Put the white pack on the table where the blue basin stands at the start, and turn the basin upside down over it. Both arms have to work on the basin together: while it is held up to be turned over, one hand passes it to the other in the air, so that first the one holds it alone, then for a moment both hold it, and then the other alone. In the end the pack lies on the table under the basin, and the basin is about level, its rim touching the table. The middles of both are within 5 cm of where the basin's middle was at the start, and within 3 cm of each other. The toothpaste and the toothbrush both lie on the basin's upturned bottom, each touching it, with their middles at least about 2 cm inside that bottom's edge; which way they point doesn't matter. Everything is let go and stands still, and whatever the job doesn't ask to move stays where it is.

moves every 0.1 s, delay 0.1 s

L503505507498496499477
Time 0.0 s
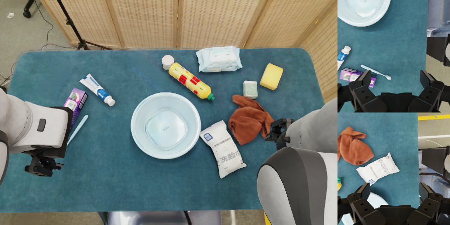C568 R559631273500600500491500400085e549546155 L431629281501600502496502400085e425547162

L506510514496492498477
L512521529491483495480
L516530543487477493489
L519539556484472492500
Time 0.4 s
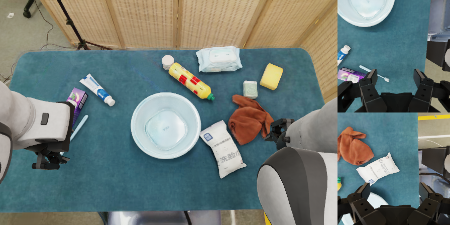C568 R559631273500600500491500400085e549546155 L434632285506600498507498400061e425544170

L520544564481469492500
L521547567480468492500
L522548569480468492500
L522547569480468491500
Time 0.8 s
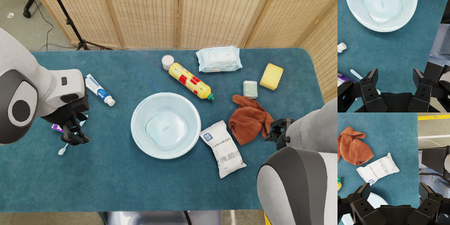C568 R559631273500600500491500400085e549546155 L439641298516598487533482407061e426539193

L522546569481467491500
L522545568481467491500
L521544567481467491500
L522544565480468491500
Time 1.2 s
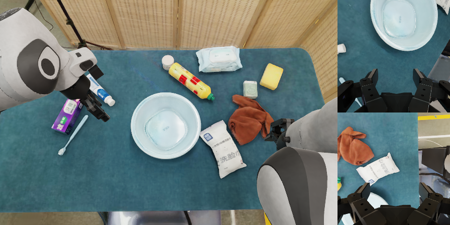C568 R559631273500600500491500400085e549546155 L447655318533592478560462430061e427543224

L523544563480468490500
L526549548483475492500
L529553533487481494500
L526546516491489496500
